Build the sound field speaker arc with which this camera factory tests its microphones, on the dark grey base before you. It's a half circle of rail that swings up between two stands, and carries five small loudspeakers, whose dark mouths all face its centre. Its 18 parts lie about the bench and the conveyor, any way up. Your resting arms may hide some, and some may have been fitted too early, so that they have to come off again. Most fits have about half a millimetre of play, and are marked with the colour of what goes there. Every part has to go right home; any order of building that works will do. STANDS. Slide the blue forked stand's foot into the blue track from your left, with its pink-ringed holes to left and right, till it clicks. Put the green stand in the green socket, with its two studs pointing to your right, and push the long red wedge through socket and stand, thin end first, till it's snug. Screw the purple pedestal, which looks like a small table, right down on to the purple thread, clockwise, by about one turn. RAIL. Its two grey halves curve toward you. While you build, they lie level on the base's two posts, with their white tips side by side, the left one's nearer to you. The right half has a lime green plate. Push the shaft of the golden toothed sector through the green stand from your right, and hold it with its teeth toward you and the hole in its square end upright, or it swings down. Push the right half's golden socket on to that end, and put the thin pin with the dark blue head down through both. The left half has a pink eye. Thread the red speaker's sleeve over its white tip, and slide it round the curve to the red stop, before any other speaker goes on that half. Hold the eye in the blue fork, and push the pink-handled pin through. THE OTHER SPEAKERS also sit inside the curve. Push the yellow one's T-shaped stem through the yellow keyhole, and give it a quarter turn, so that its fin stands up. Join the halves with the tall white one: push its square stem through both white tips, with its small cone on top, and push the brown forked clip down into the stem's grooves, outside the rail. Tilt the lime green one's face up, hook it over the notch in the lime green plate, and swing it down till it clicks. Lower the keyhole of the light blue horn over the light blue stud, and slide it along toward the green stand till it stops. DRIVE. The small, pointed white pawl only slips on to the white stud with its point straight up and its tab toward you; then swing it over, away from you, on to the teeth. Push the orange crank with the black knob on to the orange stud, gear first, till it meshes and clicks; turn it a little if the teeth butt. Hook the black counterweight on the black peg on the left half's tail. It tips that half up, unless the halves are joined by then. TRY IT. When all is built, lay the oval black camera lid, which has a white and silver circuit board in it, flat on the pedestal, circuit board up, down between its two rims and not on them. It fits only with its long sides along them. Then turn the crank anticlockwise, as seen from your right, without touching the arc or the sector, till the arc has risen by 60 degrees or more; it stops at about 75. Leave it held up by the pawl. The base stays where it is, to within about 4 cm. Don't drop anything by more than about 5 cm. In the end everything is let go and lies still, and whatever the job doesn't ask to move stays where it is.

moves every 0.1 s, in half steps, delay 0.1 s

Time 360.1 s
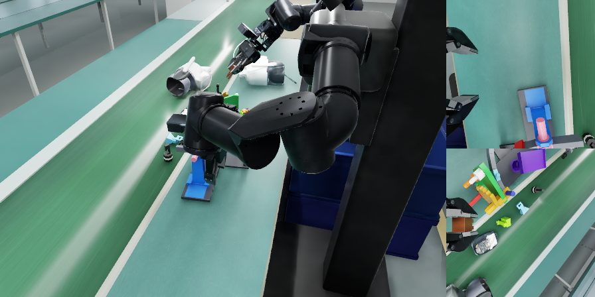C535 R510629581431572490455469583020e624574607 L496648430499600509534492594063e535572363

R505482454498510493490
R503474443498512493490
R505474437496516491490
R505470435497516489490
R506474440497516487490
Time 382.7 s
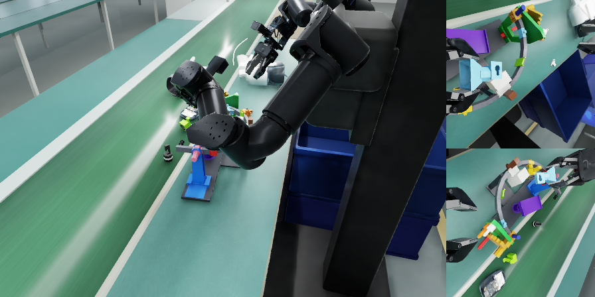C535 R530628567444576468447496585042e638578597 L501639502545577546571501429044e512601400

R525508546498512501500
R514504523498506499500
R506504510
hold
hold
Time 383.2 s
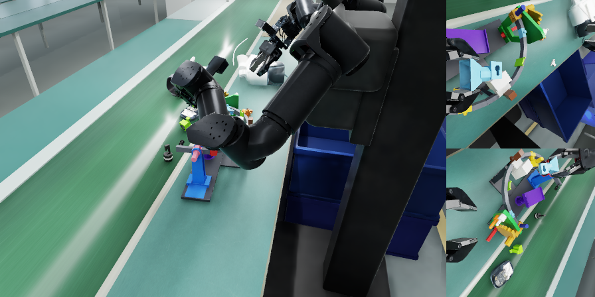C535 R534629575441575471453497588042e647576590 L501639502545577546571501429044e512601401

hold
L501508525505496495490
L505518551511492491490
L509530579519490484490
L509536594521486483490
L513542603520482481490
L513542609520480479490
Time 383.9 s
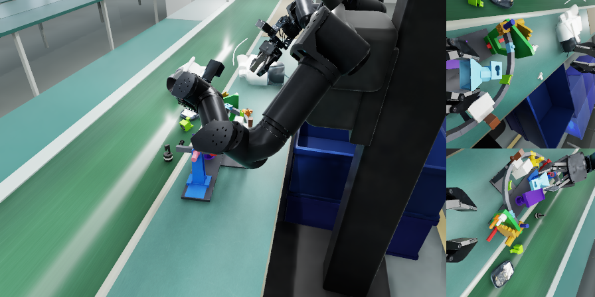C535 R534629575441575471453497588042e647576590 L501645519546565560578504437044e514608410

L513536597517482482490
L511532582514484485490
L506522560510488488490
L507518543507490489490
L502508523504494495490
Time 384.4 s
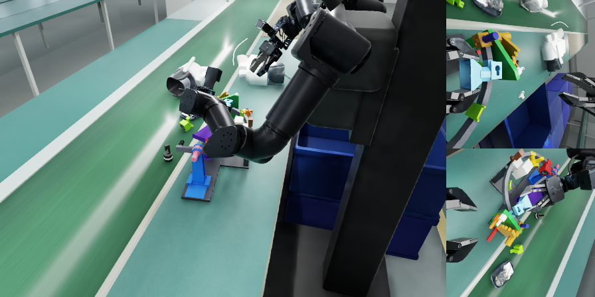C535 R534629575441575471453497588042e647576590 L503652540544551574586501449044e520617424

L504504507
hold
hold
L500502500498500501490
L500506500495500503490
L502508501
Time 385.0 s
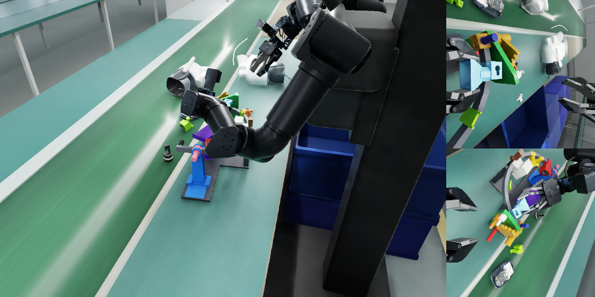C535 R534629575441575471453497588042e647576590 L503654541543551575587500450044e521618426

L501510502
L500510500
L500510500
L502510501
L502510501
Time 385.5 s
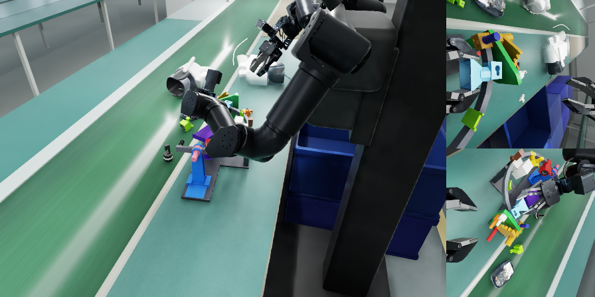C535 R534629575441575471453497588042e647576590 L503655542542552574587500450044e521618426

L502512501e493496496
L502514501e493494496
L501516496
L499516496
L499514498
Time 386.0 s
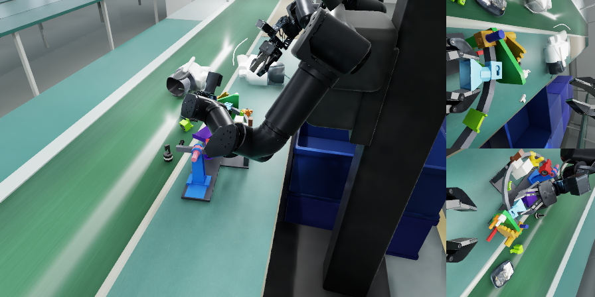C535 R534629575441575471453497588042e647576590 L504658542543552574587500450044e520617426

L501510498
L502504499
hold
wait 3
L499502502502500499490
L497502503505498497490
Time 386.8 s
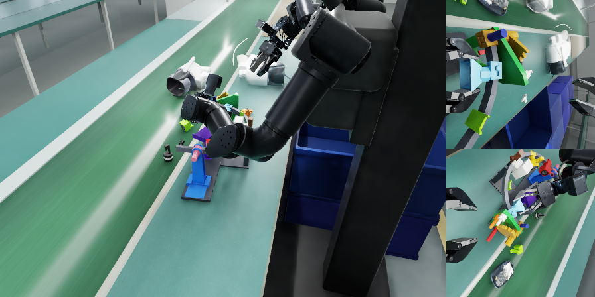C535 R534629575441575471453497588042e647576590 L504659542543552574587500450044e520617426

L495502505
L493500504
L490500506
L486500505
L484498506
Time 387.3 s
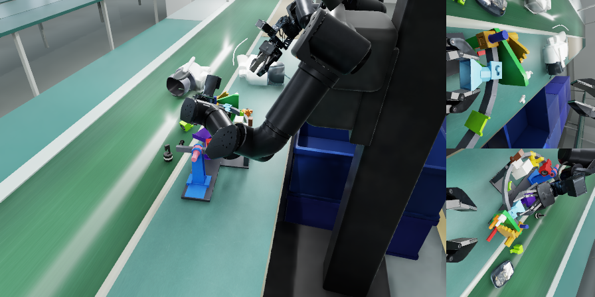C535 R534629575441575471453497588042e647576590 L503660542543550575587500450044e520617427

L484498506e484488506
L491498504e485490502
L498500499
hold
hold
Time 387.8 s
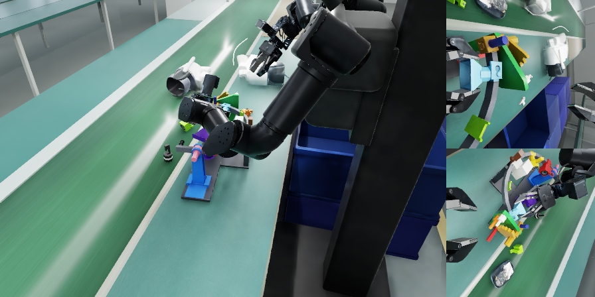C535 R534629575441575471453497588042e647576590 L501659543543550576587500451044e519616428

hold
hold
L498500499500500500521
L498500499500500500521
L498500499500500500517
L498500499500500500505
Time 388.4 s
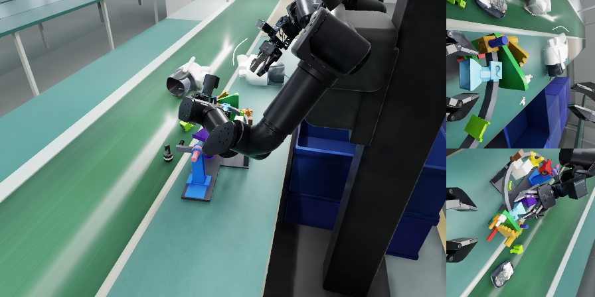C535 R534629575441575471453497588042e646576590 L501659543543550576587500451061e518616427

hold
hold
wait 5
R475500501503498497520 L489486480
R450500501504494493520 L476472458
R421494501509490490514 L465468430502490494500
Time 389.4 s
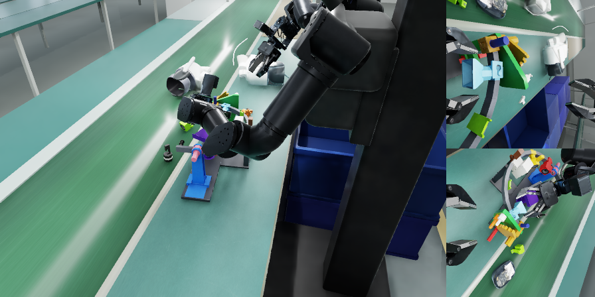C535 R531630575443577471452498588053e641575594 L500658541543550575587500451063e519616424

R406492503511490489500 L466470412503480488500
R396490502513488489500 L467480387502468484500
R396494507514488487500 L470480376503462482500
R402502508514488487500 L470484369500462485500
R409510508514488485500 L472484370499466489500
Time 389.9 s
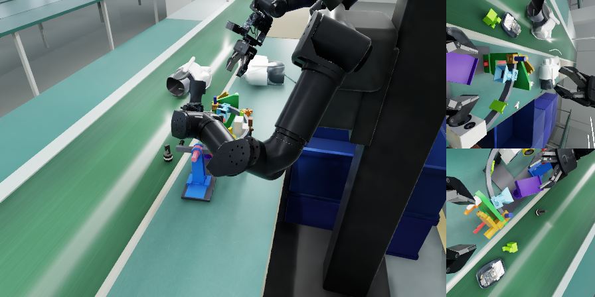C535 R508630574454584473446497584061e605559614 L491650516530543585595490472063e525612401

R412542505513488483500 L470484369496468493500
R410570504513488483500 L470486367493470496500e561456407
R418600502511490482500e333474450 L470492367492474500500e559448415
R423612500511492484500e346510443 L471498365491476502500
R432620500511492482500 L471504365488480505500
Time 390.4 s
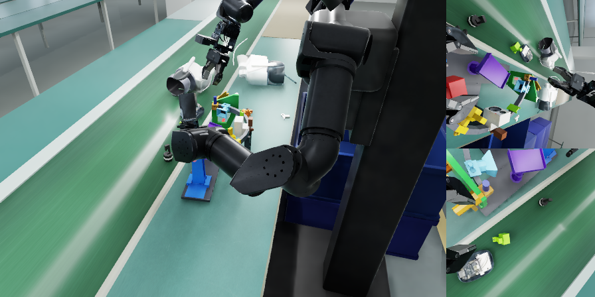C535 R485643576466591477438496579061e565541609 L482646483508545589599486498063e538601377

R428618497509492484500 L473506366488486507500
R429610495508492486500 L473508372488492507500
R431608495508492488500 L473510372488494507500
R446588493507492489500 L478510392490498508500
R458572493505494491500 L484512408490502506500e511468484
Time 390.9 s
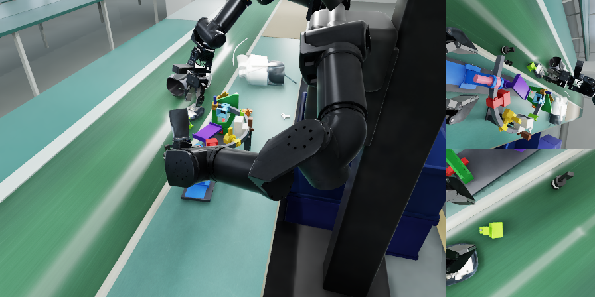C535 R466668576478596483433498574061e538554592 L474645452496552585599494508063e543583364

R468550495504498495500 L490510433493502504500e510486492
R476538497503498497500 L489506449
R488520497 L497504474
R497508497 L500504492
hold
